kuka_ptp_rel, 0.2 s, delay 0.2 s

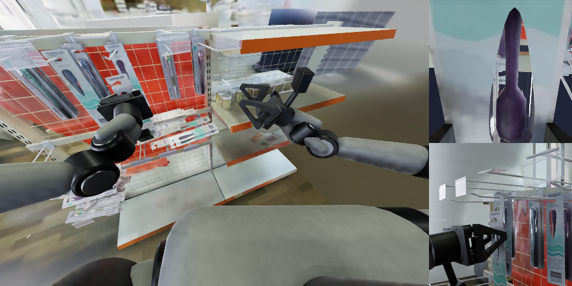R joints 49 113 66 -149 111 -37 -34, 377 -16 1072, 15 90 41, 99 -16 -1, 89. L joints -114 84 -134 -129 -108 46 -62, 424 314 1051, 90 42 9, -41 91 -8, 45. Torso joints 619. Base. Camera 64 61 1222, 69 0 -72, -1 -100 0

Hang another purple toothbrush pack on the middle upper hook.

L: PTP_REL {A1 1.18, A2 4.05, A3 4.58, A4 -1.83, A5 -0.64, A6 -3.85, A7 1.84}
L: GRIP(41.2)
